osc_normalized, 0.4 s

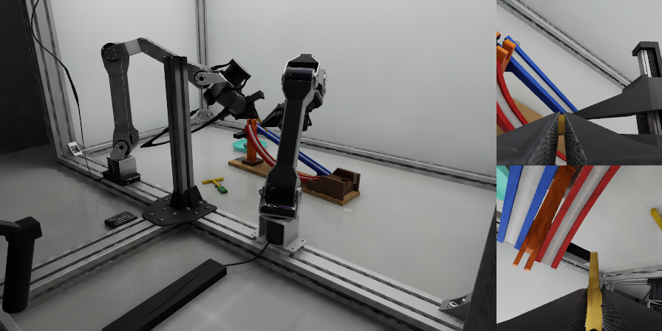R 360 12 191, -23 83 -51, -86 -42 -28, 11. L 341 34 215, 84 -10 -54, 23 -83 51, 6. Camera -594 -693 500, 72 59 -36, 63 -78 0

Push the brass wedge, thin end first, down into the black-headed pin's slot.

[0.002, -0.001, 0.000, 0.000, 0.000, 0.000, 0.27, 0.002, -0.002, 0.000, -0.001, 0.004, -0.002, 1.00]
